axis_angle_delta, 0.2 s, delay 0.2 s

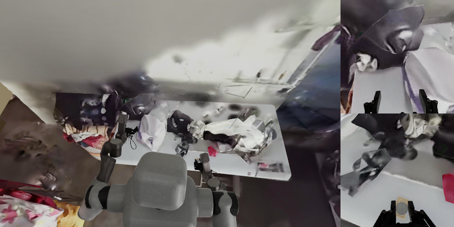R 300 -211 21, 76 23 -61, 29 -96 0, 22. L 466 234 123, 80 -13 -59, -15 -99 2, 70. Camera -103 -25 1227, 53 1 -85, 5 -100 2

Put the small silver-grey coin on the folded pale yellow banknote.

right position: 0.1 0.1 -0.2; rotation: -0.30 -0.88 0.38 0.4; gripper: 1.6
